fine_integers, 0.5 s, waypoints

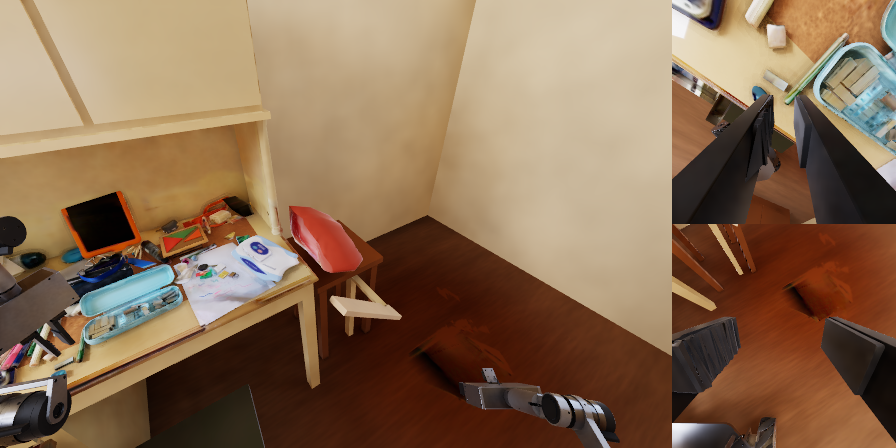R 615 -399 -186, 51 1 -86, 0 -100 -1, 72. L 593 604 73, 0 0 -100, 95 -31 0, 18. Base. Camera 252 -2 627, 82 0 -57, 0 -100 0
61506,-39886,-18609,-30242,9,-8225,7200,59302,60434,7259,-25395,-18489,-17,1806,0,0,0

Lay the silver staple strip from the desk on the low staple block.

61505,-39888,-18612,-30241,27,-8215,7200,59177,61753,4892,-18996,-25073,1,1788,-23,2,6
